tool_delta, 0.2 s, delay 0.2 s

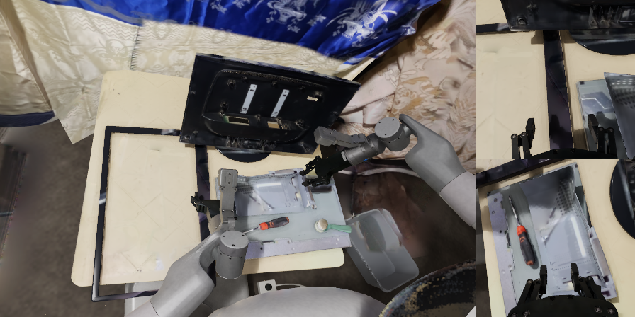R 442 703 302, -49 85 -20, 2 24 97, 31. L 167 782 239, -5 71 70, 100 -2 9, 70. Camera 871, 28 87 41, 95 -31 0

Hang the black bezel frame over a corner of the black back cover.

R500500500500500500501 L471506490504494501500
